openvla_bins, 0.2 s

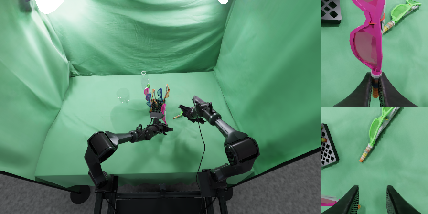R 155 54 1013, -20 20 96, 82 57 5, 28. L 29 116 1068, 50 -5 87, 87 5 -49, 9. Camera 1026, -2 -53 -85

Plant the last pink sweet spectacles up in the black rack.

124 124 142 109 134 147 72 120 118 130 153 113 123 0
